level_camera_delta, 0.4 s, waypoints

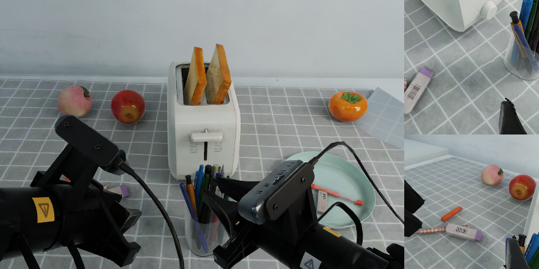R 30 347 273, -69 20 70, 71 -2 70, 22. L -90 352 246, 38 72 58, 79 7 -60, 28. Camera 525, 2 67 74, 100 -3 0

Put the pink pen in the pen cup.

R613485474469520475501 L446551573458494536501
